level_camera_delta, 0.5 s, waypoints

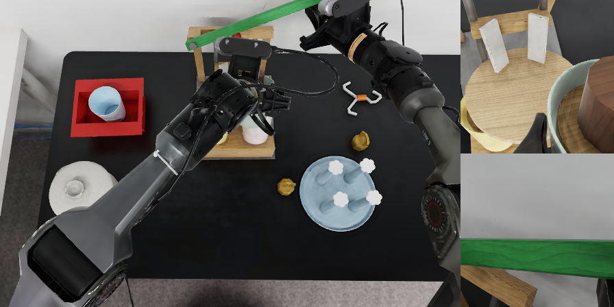R 158 574 458, -48 35 80, 86 0 52, 0. L 43 595 288, 23 87 45, 96 -14 -23, 71. Camera 859, 0 96 28, 100 0 0

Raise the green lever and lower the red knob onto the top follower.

R497485507501501499500 L479507533503488505488
